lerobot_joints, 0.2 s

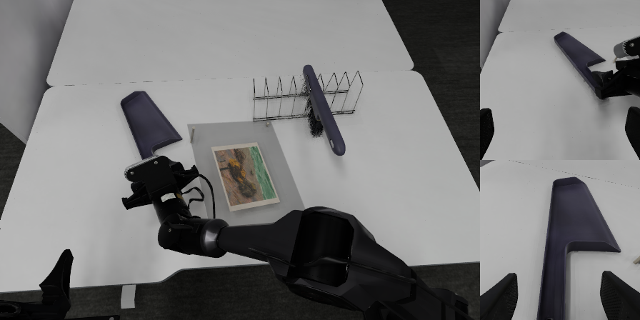R joints 64 138 -90 80 -39 -55, 340 185 99, 81 39 -44, 42 -91 -1, 63. L joints 4 -2 -27 -5 61 7, 112 301 273, 90 1 -43, -2 -100 -6, 101. Camera 16 7 701, 49 -3 -87, -5 -100 0
{"right_j1.pos": 64.4, "right_j2.pos": 137.8, "right_j3.pos": -90.2, "right_j4.pos": 79.8, "right_j5.pos": -38.5, "right_j6.pos": -55.4, "right_grip.pos": 62, "left_j1.pos": 4.1, "left_j2.pos": -2.4, "left_j3.pos": -26.7, "left_j4.pos": -5.1, "left_j5.pos": 60.6, "left_j6.pos": 7.4, "left_grip.pos": 100}

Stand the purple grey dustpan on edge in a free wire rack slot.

{"right_j1.pos": 64.9, "right_j2.pos": 141.0, "right_j3.pos": -94.1, "right_j4.pos": 80.8, "right_j5.pos": -40.2, "right_j6.pos": -56.3, "right_grip.pos": 61, "left_j1.pos": 4.1, "left_j2.pos": -2.4, "left_j3.pos": -26.7, "left_j4.pos": -5.1, "left_j5.pos": 60.6, "left_j6.pos": 7.4, "left_grip.pos": 100}
